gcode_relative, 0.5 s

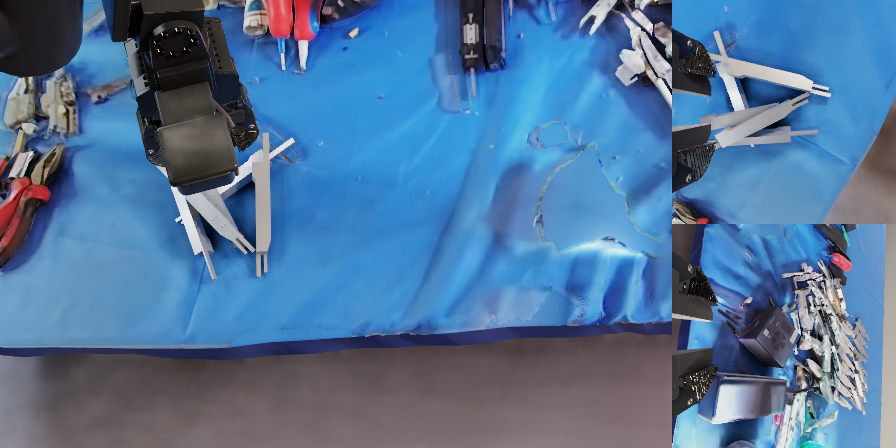R 369 -338 101, 77 21 -60, 25 -97 -3, 25. L 505 249 77, -1 37 -93, -43 84 34, 26. Camera 157 -195 708, 36 40 -84, 16 -92 -36

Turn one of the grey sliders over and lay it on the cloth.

T1 G91 G1 X0.0 Y0.0 Z0.0 A0.0 B0.0 C0.0 S24.6
T2 G91 G1 X-10.9 Y-42.4 Z-27.8 A2.5 B4.6 C-10.6 S25.1
